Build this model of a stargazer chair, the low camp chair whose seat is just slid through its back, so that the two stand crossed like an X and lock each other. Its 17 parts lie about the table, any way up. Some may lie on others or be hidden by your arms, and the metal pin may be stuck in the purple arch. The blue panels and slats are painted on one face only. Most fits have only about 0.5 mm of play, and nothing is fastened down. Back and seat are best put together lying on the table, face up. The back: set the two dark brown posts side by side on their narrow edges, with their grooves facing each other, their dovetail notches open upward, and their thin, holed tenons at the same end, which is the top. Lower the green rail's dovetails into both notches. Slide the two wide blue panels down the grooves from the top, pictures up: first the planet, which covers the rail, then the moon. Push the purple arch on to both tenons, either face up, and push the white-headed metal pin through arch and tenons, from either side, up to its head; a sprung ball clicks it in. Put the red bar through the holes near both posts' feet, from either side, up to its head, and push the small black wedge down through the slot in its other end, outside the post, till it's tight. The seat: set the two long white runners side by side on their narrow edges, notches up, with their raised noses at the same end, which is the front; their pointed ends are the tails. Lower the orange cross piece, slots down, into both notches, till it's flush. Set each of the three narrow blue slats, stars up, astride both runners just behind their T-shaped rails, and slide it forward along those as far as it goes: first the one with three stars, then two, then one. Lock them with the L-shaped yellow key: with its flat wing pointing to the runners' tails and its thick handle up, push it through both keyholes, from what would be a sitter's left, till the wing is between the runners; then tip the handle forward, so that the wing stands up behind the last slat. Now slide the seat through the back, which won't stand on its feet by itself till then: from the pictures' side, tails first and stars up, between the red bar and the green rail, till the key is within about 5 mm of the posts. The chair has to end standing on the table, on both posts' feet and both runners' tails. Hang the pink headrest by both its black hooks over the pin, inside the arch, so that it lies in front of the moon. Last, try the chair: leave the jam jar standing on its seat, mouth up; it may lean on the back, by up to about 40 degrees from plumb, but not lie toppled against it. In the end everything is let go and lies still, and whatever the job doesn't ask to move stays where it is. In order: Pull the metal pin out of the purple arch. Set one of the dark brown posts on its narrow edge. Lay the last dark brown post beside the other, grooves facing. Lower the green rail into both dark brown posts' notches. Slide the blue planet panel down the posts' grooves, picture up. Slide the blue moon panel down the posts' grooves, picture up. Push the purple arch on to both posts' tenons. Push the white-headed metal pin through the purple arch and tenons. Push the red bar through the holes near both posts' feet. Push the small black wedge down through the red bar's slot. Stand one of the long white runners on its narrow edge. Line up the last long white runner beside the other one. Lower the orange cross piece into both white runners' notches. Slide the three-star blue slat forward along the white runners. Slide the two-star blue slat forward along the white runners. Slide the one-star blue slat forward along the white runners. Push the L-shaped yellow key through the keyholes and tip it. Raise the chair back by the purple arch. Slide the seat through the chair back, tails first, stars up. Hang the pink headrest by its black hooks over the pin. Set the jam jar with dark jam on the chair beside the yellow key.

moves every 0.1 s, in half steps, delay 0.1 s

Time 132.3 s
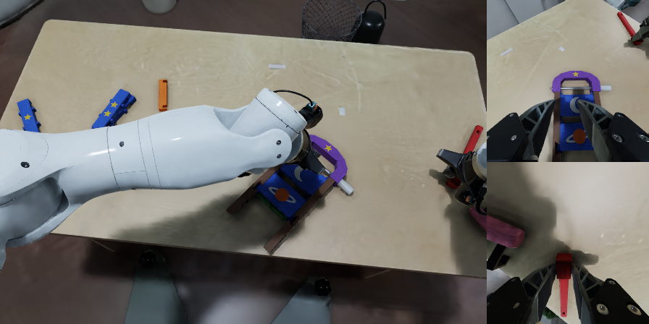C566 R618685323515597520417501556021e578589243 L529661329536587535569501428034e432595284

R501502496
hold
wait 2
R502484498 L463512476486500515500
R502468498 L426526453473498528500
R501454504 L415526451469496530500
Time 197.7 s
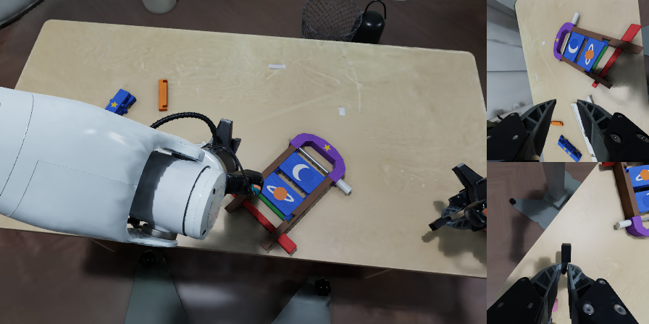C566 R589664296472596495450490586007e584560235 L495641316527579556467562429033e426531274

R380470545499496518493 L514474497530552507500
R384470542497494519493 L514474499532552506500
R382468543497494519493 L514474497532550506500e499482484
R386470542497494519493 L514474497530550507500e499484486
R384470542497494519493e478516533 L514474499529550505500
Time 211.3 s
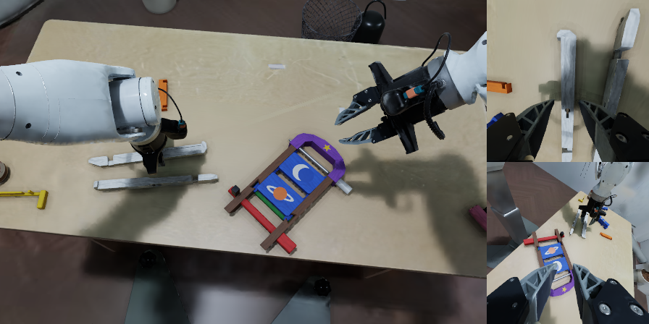C566 R540634324433574497465471589024e574564250 L451683337498599516514516402039e417561286

L499514504
L500508500502502500460
L500502500502502500460
L498500498500500500475
L498500500500500500479
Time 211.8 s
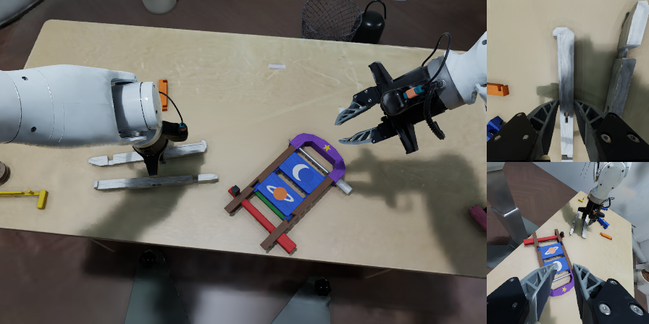C566 R540634324433574497465471589024e574563250 L451684338498599517513517402022e418562286

L500500500500500500479
L500500500500500500479
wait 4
R455488486508480499510 L500482500
R409476472518460497510 L500464500
R388466466522454498505 L499454504
R389464464522454500500 L501454504
R387464464522452500500 L510442476510522488490
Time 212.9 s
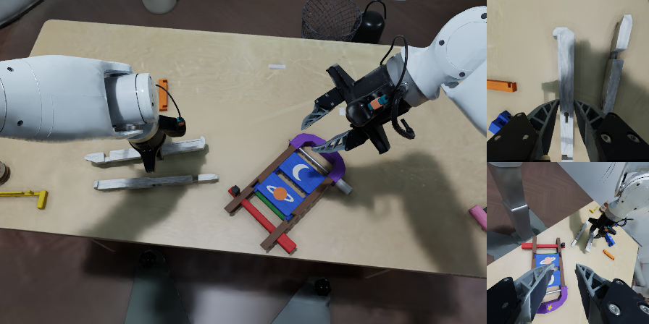C566 R521629317437577488440461569033e572558250 L451677338498599516513516402022e413556283

R388464466522452500500e484492511 L521430447520544476490
R388464466522454500500e481500516 L521424429523550471490
R385464465520454500500 L523422428523550471490e392454435
R385466465520452500500 L523422428523548471490e395470430
R388464466522452500500 L526422430523548469490
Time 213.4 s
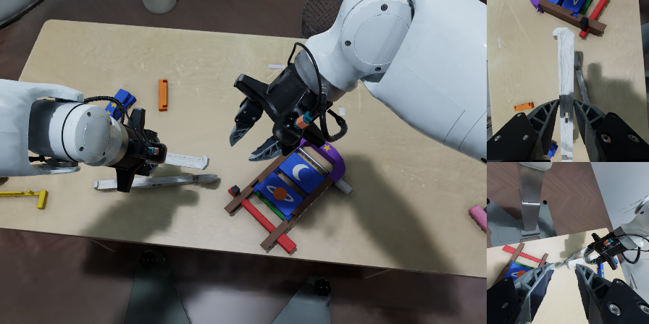C566 R492621308446581478417452529033e566554254 L458659322533590530475539411022e393544271

R390466466522454500500e453500531 L524422430523548471490
R388464466522454500500e447504532 L522422433523548471490
R431478480513472502500 L522422435523548471490
R478492494504492501500 L521422437525548471490
R503502504 L523422437525548469490e433534425
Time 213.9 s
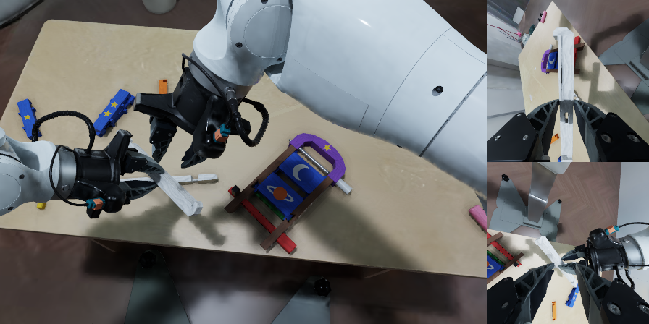C566 R473615302453585475413451497033e556553260 L465639303568570522452565441022e373543252

Re505520503 L523422437523548469490e442542431
Re505524503 L523422437523546469490
L523422439525546469490
L514454467515526483490
L504484497503504495490
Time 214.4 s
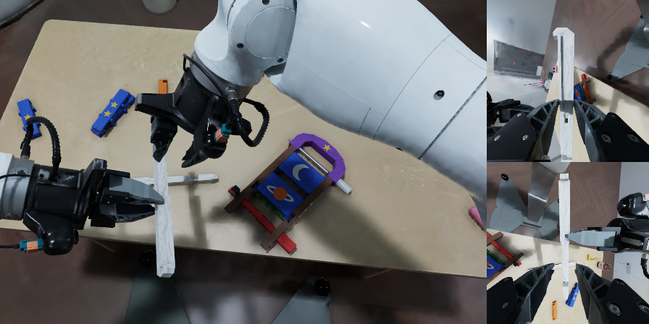C566 R472615302453585475413451497033e557556260 L471622288587549502453585475022e363551239

L500496502
L498498502
hold
hold
hold
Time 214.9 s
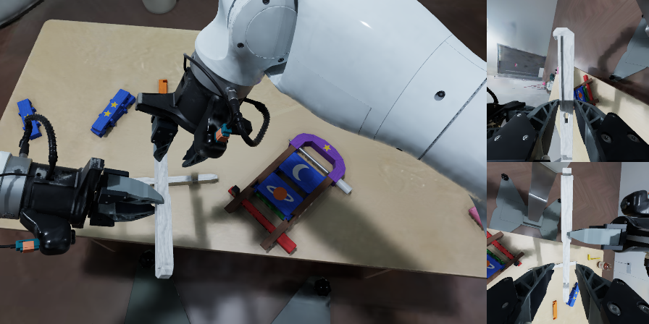C566 R472615302453585475413451497033e557556260 L471622288587549502453585475022e362551239

hold
R489516494
R482530491498500500500
R479530488
R486518492
R488516492e497526507
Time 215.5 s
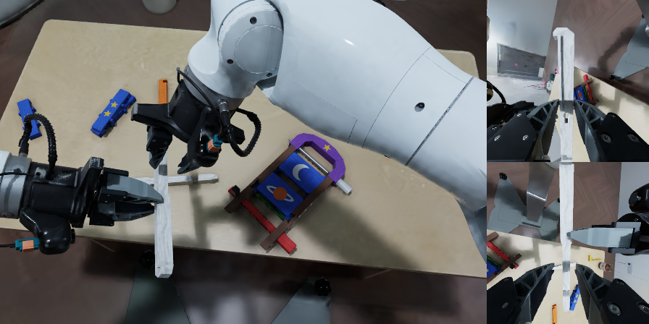C566 R470620301453585474413451497033e557559261 L470622288587549502453585475022e362551239

R489516494e497528507
R486516492
R491510496
R491508494
R491510496
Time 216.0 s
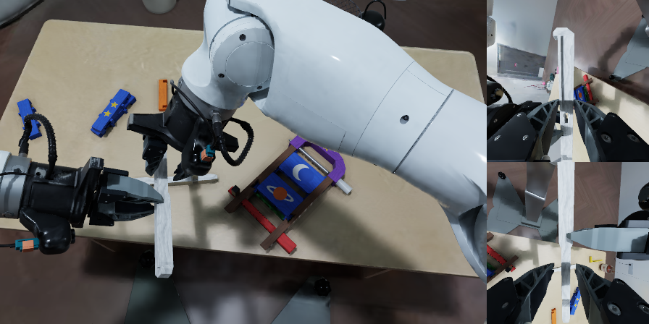C566 R468624300453585475413451498033e556563262 L470622288587549502453585475022e362551239

R491512494
R491510494e497522505
R493506495498498500466e497520505
R495502497498498500466
R498498500500500500481
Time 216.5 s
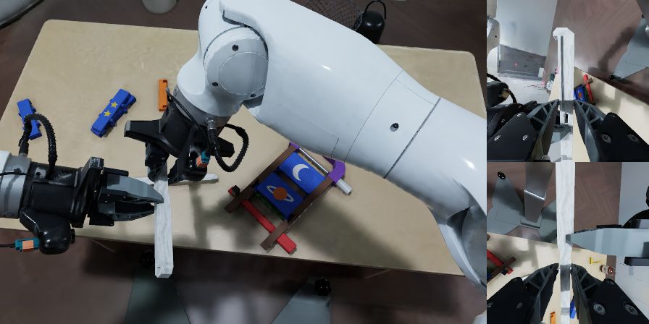C566 R466626299453584474413451497014e556566263 L470622288587549502453585475022e362551239

R500500500500500500487
R500500500500500500487
R500500500500500500487
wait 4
L500500500502500500517
L500500500502500500517
L502500500500500500513
hold
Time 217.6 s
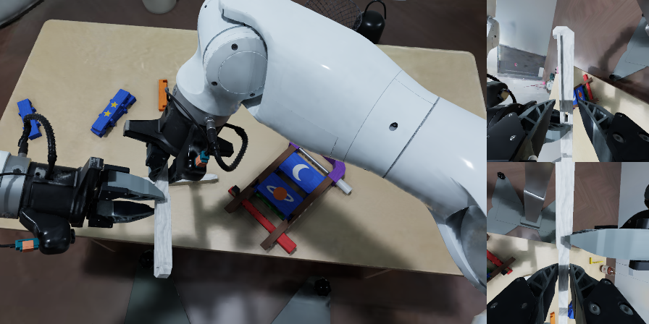C566 R466626299453584474413451497014e556566263 L470622288587549503453585475037e362551238

hold
hold
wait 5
R540500497 L478488500
R580500491 L455476498
R598502492 L446468506
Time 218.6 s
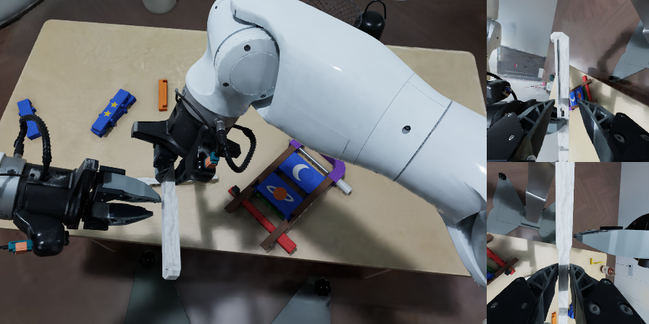C566 R474626299453584474413451497014e560566260 L467620287587549501453584474037e363549237

R595500488 L445466508
R556500494 L458518528486478513495
R516500497 L473572552468456524495
R497500496 L480594546460452528500e543460567
L482596544460454528500e551464578
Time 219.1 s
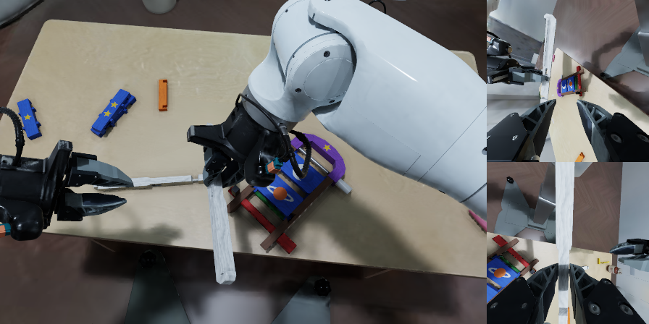C566 R486626297453584474413451497014e569566254 L457627296578561514454572448033e368540238

L479600543459456530500
L482598544459454530500
L484596546461454530500
L484596546460454528500
L482596546460454528500
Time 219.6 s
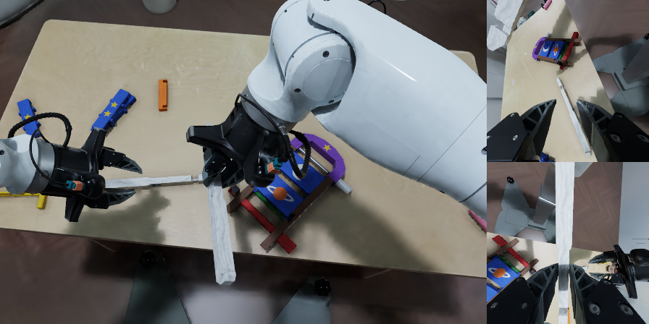C566 R486626297453584474413451497014e569566254 L451652309551584516473533410033e383539259

L485596548460454528500
L485596550462454527500
L485596550463454529500
L491558530479474516500
L502520512496494503500e506524511
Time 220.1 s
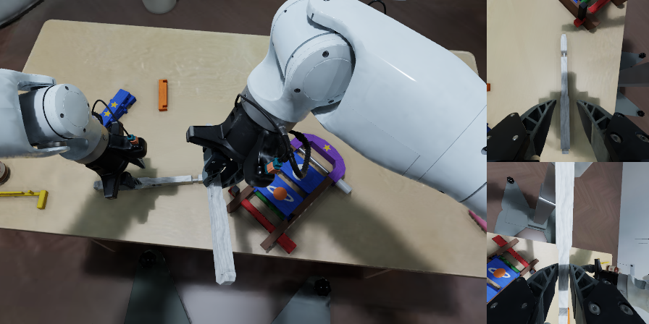C566 R486626297453584474413451497013e569566254 L447673319526596502506500400033e399548277

Le490508500
hold
hold
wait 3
L505518503
L509534504500500502500
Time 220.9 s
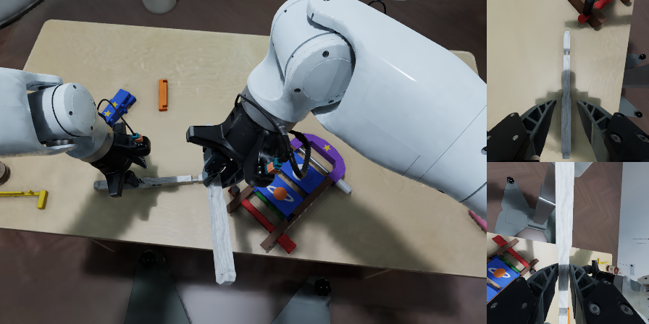C566 R486626297453584474413451497013e569566254 L447674320527596502507500400033e400550278

L512536500
L510522500
L508518500
L508518500
L508518499
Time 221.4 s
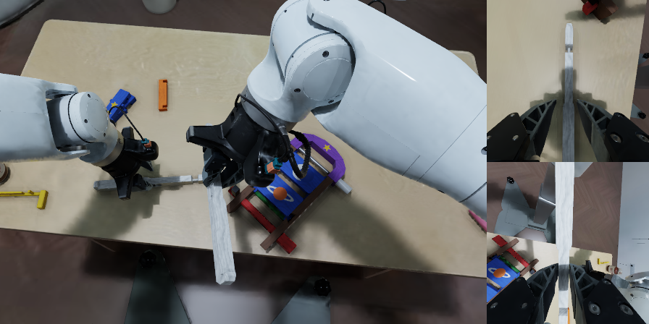C566 R486626297453584474413451497013e569566254 L449681320526597502507501400033e403555281

L506512499
L506510499
L506512499
L506514499
L506514499
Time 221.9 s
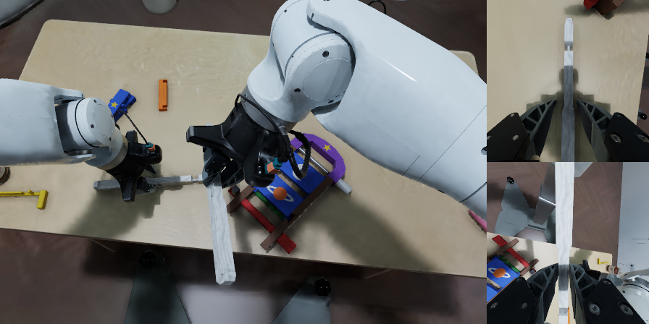C566 R486626297453584474413451497013e569566254 L450685320526597502507500400033e404557282

L506508499498502500467
L504502499498502500467
L504500501500500500482
L502500500500500500486
L502500500500500500486
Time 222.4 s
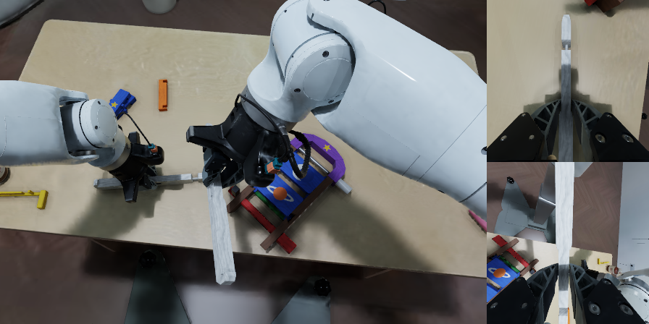C566 R486626297453584474413451497013e569566254 L450686321525597502507500400015e405558282

L502500500500500500486
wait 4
L500482498
L500464500
L499454504
L499454504
L476474502500470500490
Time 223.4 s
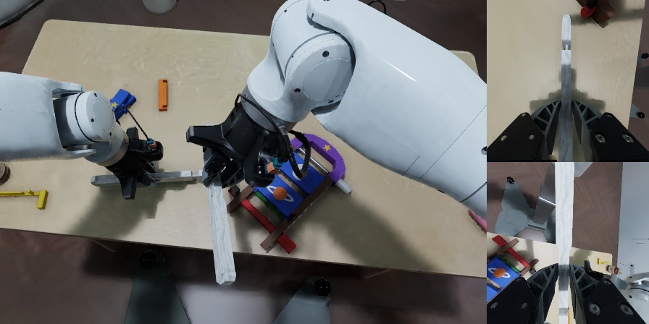C566 R486626297453584474413451497013e569566254 L451678320525597501507500400015e401555280

L452492505500440500490
L443500499500432498490e420516466
L447498500502432498490e422522464
L451498499500432498490
L449500497500432498490
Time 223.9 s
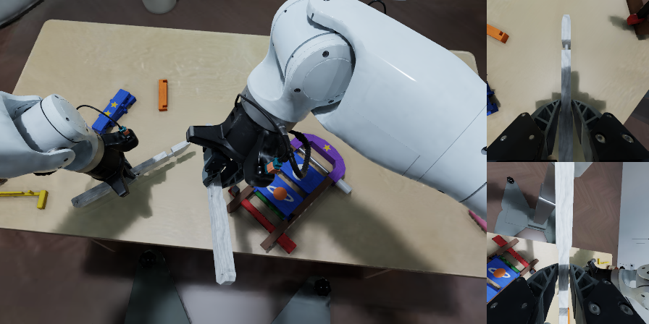C566 R486626297453584474413451497013e569566254 L438677321519597516563501422015e388556274

L455506500500442500490
L461514499500452500490
L482530499500474498490e483532495
L493544497500492498490e495536505
L496530499
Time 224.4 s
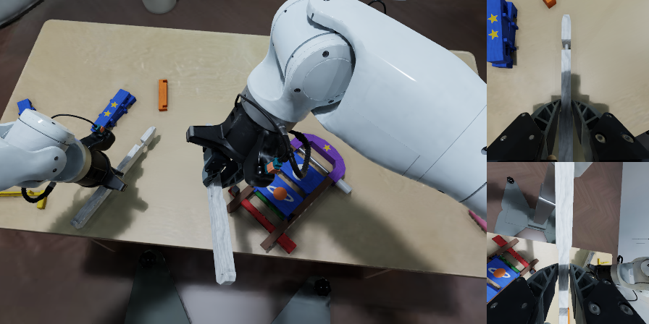C566 R486626297453584474413451497013e569566254 L431682321514597522586500448015e382560270

L496510499
L499498504
L499498504
L499498504
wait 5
L502504498501500504490
L501510496501500506490
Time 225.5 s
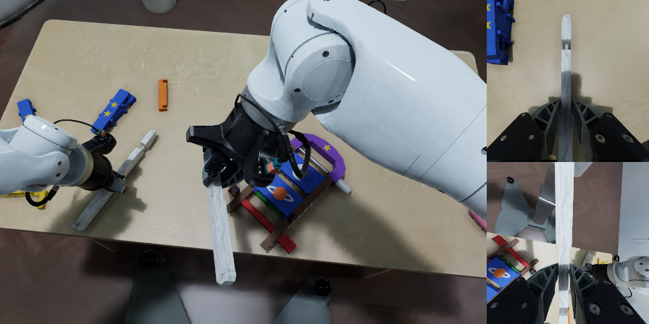C566 R486626297453584474413451497014e569566254 L430684322512597523586502449015e382563271

L506512491
L502512491
L501508496498500500514
L502506498498500500511
L501502496500500500508
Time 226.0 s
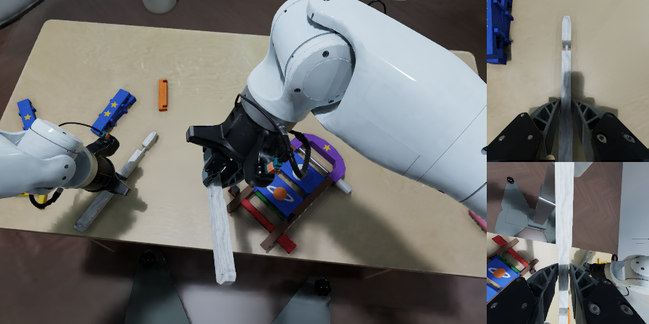C566 R486626297453584474413451497014e569566254 L430685321510597523586503448025e383563272

L501502494
L501502494
L499502496
L499502496
L499502496
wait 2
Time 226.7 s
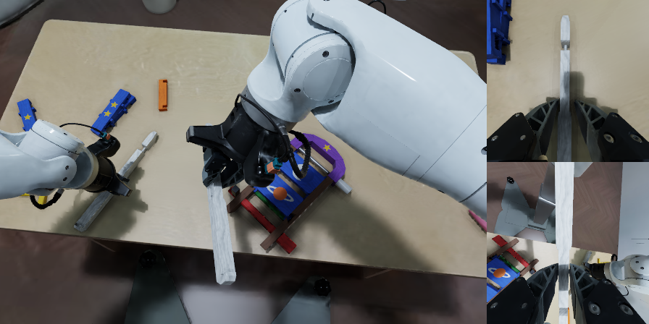C566 R486626297453584474413451497014e567566256 L430685321510597523585503448025e383563272

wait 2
R472538515502512487490 L497482494
R446576528506526477490 L494462491
R431592525503528473490 L497450494
R433590525503528473490 L497448494
R434590529503528473490 L460432501
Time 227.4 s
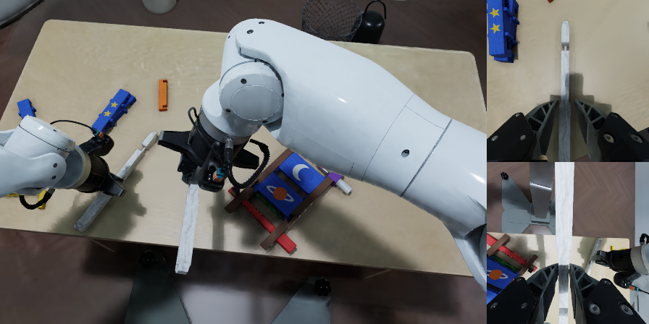C566 R474642305466593486407468516014e555570262 L429678318510597523585503448025e377560265

R436592528503528473490 L421418511
R436592530505528473490 L404410522e425502404
R438592530505528473490 L408408521e433514405
R438592530503530471490 L448442518
R438592530503530471490 L486476515
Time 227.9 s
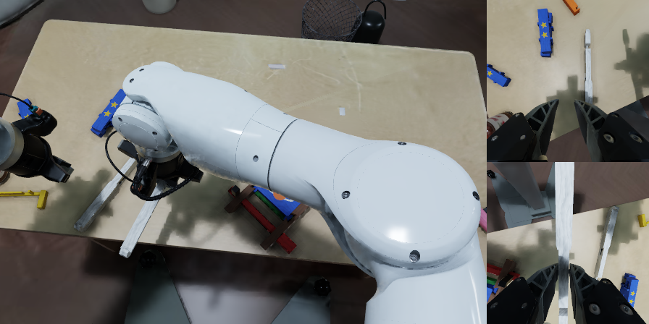C566 R457666313488599497409490540014e527579269 L409659320510597523586503448025e365558250

R452582525504524477490 L498496502
R467574518503518483490 L498498500e510478508
R488560510500510492490 Le512472510
R498548500 L498496502
R509526502
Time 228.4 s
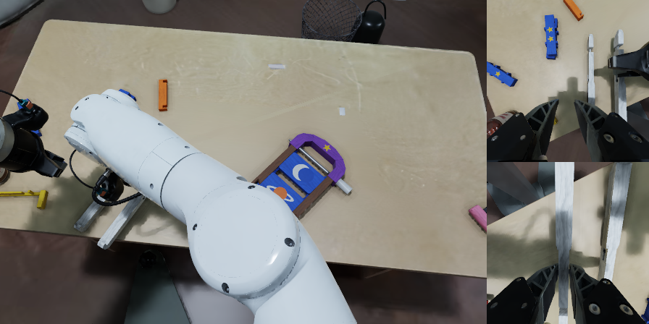C566 R449682317500600500414500552014e502589265 L409658321510597523585503448025e365556249

R502510498
hold
hold
hold
hold
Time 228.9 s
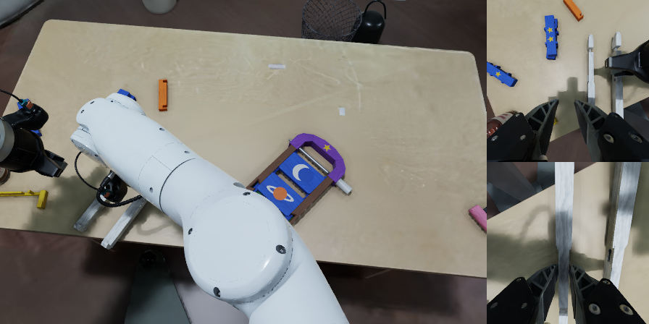C566 R449683317500600500414500552014e500591264 L409658321510597523586503448025e366555249

hold
hold
R500504500
R498506500498500502490
R498508498
R498510500
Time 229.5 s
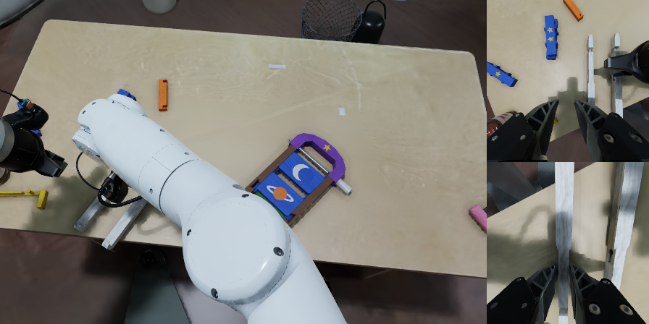C566 R449685317499600499414500552014e500592264 L409658320510597523586503448025e366555249

R498506498500500500514
R500502500500500500511
R500500500500500500508
hold
hold
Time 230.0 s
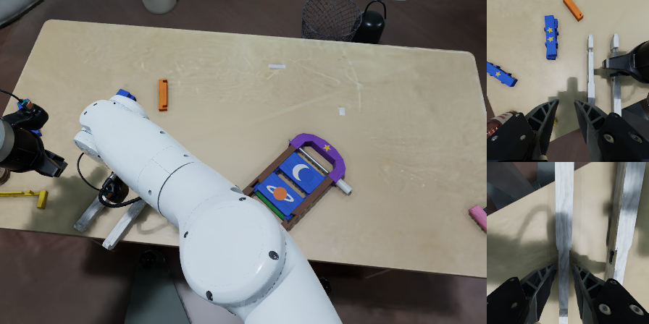C566 R448685317499600499414500552024e503591264 L409658320510597523586503448025e367555250

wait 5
R500470500
R500440500
R549434499 L533514536511488496513
R594444492 L566528571523474492513e545496567
R619446492 L575540575523470494507
R607444486 L574544571524470496500
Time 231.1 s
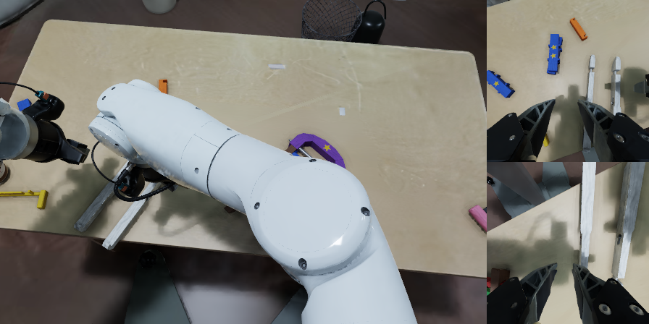C566 R465672315500600499415500552024e523581269 L420662333510592539593505464037e374556259

R609446486 L577544573526470495500
R610446488 L579546573523472494500
R612446487 L579546573523472494500e574566570
R612448487 L579544575525470493500e580576560
R612448489 L583546572525468491500
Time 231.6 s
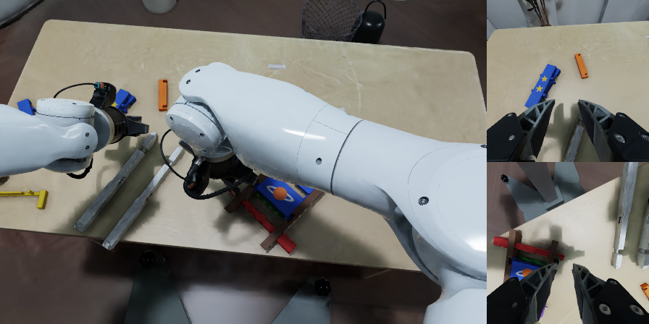C566 R494659312499600499414500552024e550570265 L440671355501578562600504494037e392566277

R614448489 L583544574525470493500
R566470494 L550530539514484497500
R518490499 L518516507
L494504501
hold
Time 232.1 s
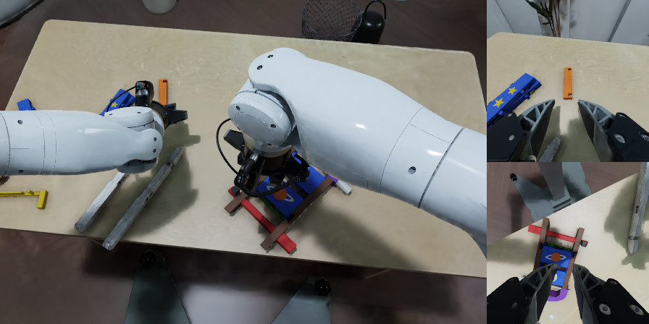C566 R508653311499600499414500552024e563565259 L450676364494571570600501508037e407577284

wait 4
L499514514
L499528527
L501530524
L501520514
L500516512
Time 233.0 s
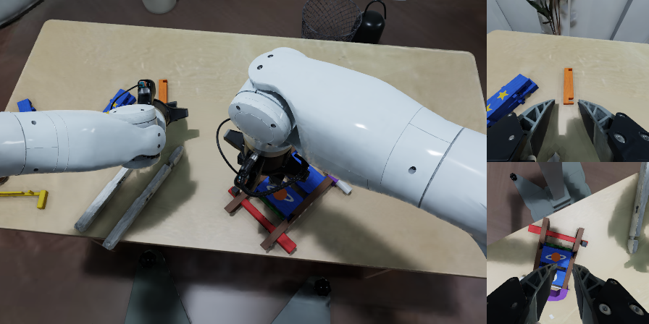C566 R508652311499600499414500552024e563565259 L450681369494571571600501508037e409581285

L500516512
L500514512
L501510508
L501508508
L501510508
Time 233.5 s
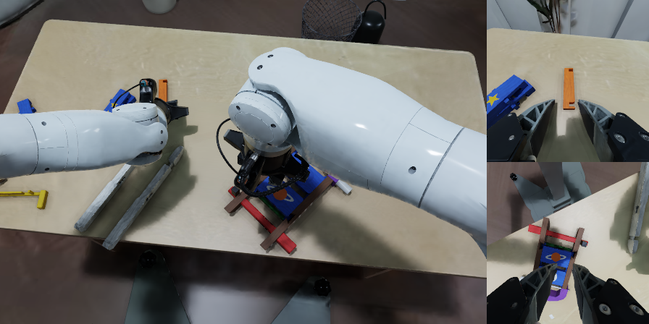C566 R508652311499600499414500552024e563565259 L449684371494571571600501508037e412584285

L502512510
L501512508
L501506504498500500463
L502502502498500500463
L502500502500500498477
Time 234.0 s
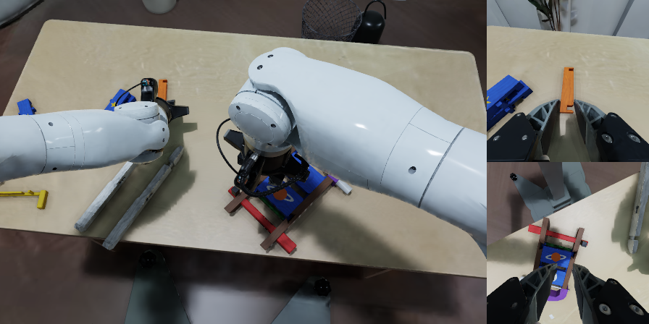C566 R508652311499600499414500552024e563565259 L449686373493571570600501508020e413585285

L502500500500500498481
L500500500500500500481
L500500500500500500481
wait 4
R488478523497522515508 L500482500
R476458545493546530508 L500466500
R477448563496558533500 L498454502
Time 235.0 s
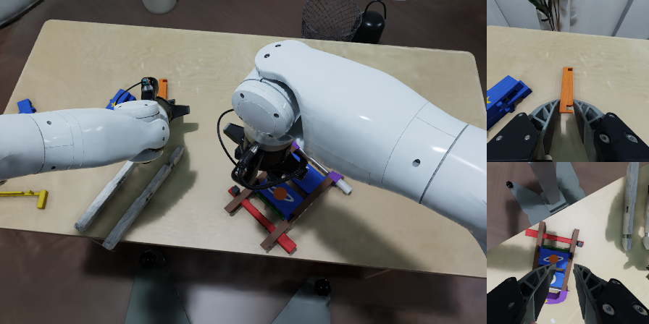C566 R505648314488599497424493565031e564566258 L450683373494571570600501508020e413583285

R477450561496558535500 L500454502
R477448561494556536500 L516454487516514519490
R477448561494556536500 L529454470531526537490
R475450562496556535500 L544466451532534543490e523486506
R477450559494556536500 L540466454535534544490e532492506
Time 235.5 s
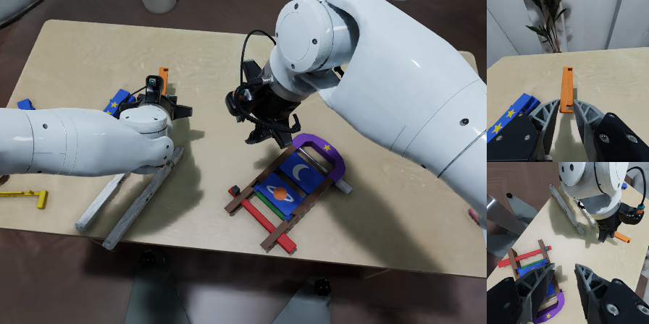C566 R498634330457590507472480594031e565568258 L454671369491555583597523495020e415577286

R488472535495532519500 L540468454534532542490
R500494510499508504500 L542466453533534545490
L541464456535534544490
L539464456535532544490
L539466456535532544490
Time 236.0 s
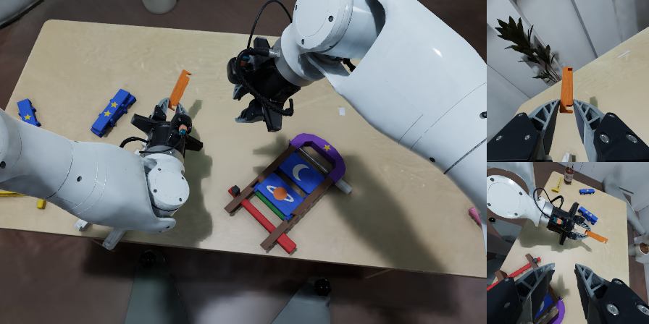C566 R497631334451586511487480597031e565570257 L463661358502522597577562484020e425576287

L541464458535534544490e546506497
L539466456535532544490e534510498
L536468455535530544490
L538470454535532544490
L509460460539524544490e383552481
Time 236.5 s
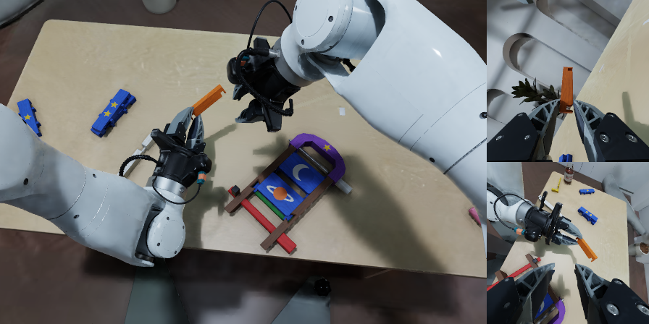C566 R496631334451586511487480597031e565570257 L477650346531495595539592492020e424581287

L513466461534524540490
L531466458534528540490
L535462459536530542490e480478500
L531464460536530542490
L514478479521516525490
